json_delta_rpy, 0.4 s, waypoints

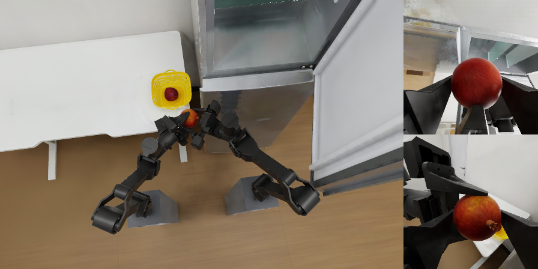R 284 11 324, 55 81 -21, 83 -55 7, 71. L 286 12 323, 61 -79 9, 7 16 98, 66. Camera -85 14 1224, 32 -4 -95, -13 -99 0

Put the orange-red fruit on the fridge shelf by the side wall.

{"right": {"position": {"x": -0.6, "y": 0.4, "z": -0.1}, "grip": 0.71}, "left": {"position": {"x": 0.1, "y": 0.1, "z": 0.1}, "grip": 0.71}}
